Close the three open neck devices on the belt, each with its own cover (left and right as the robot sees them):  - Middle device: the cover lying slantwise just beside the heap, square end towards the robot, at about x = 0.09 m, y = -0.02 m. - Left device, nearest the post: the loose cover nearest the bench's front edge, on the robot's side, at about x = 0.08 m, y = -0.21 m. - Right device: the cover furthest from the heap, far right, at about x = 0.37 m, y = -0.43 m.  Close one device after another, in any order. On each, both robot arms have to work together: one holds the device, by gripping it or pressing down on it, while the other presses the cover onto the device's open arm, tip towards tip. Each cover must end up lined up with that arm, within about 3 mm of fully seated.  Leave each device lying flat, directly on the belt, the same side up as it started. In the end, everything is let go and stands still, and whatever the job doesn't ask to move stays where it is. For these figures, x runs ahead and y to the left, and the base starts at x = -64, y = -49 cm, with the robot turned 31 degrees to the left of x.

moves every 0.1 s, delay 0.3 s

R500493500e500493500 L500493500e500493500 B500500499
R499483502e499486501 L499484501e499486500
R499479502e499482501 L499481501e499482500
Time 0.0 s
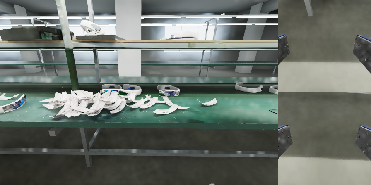C519 R595692369500567574600499501086e598641240 L401694368498569573600502500086e397641239 E500519

R499481501e499482500 L499481501e500482500
R500481501e499482500 L499481501e500482500
R500481500e500482500 L499481501e500482500
R500482500e500482500 L499481501e500482500
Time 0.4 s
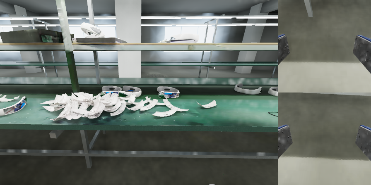C519 R597694370500567574600499501086e600642240 L402695369499569573600502500086e398642240 E500519

R500482500e500482500 L499481501e500482500
R500481501e499482500 L499481501e499482500
R499481501e499482501 L499481501e499482500
R499481500e500482500 L499481501e500482500
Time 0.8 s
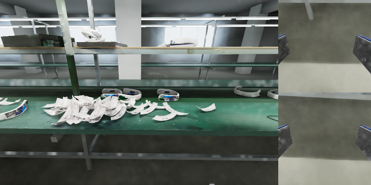C520 R596694368500567574600499501086e598643238 L401696368499569573600502499086e396643239 E500519

R500482500e500482500 L499481500e500482500
R500482501e500483500 L499481500e500482500
R500481501e500483500 L499481501e500482500
R500481500e500482500 L499481501e499482501
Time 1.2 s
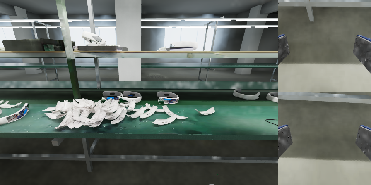C520 R595696370499567574600499502086e600645240 L401698367498569573600502501086e398645238 E500519

R500482500e500482500 L500481501e499482500
R500482500e499482500 L500481501e500482500
R500481501e499482500 L499481501e500482500
R499481501e500482501 L499481501e500482500
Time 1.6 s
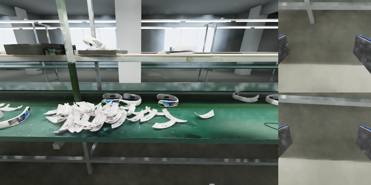C518 R597688372499567574600499502086e601637242 L403690370498569573600503500086e400637241 E500519

R499481500e500482500 L499481501e500482500
R500481500e500482500 L499481500e499482500
R500482500e500482500 L499481500e499482500
R500482501e499482500 L500482501e500482500
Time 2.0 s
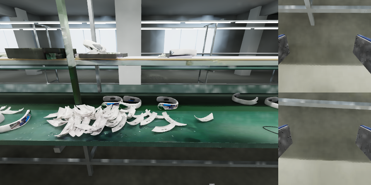C518 R594690371499567574600499502086e598638242 L399691369498569573600503501086e396638240 E500519

R500482501e499482500 L500482501e500482500
R500481500e500482500 L499481500e500482500
R500481500e500482500 L499481500e500482500
R500482501e500483500 L500481501e500482500
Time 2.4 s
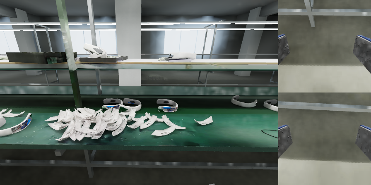C519 R597694369499567574600499502086e601643239 L403695366498569573600503500086e400643238 E500519

R500482501e500483500 L499481501e500482501
R500481500e500482500 L499482500e499482500
R499481500e500482500 L500482500e499482500
R499482500e499482500 L499481501e500482500
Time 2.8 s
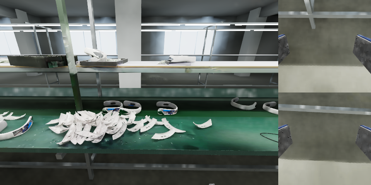C518 R592689372499567574600499502086e596638242 L397691369498569573600503501086e394638241 E500519

R500482500e499482500 L499481501e500482500
R500481501e500482500 L500482500e500482500
R500481501e500482501 L500482500e500482500
R500482500e500482500 L500481501e500482500
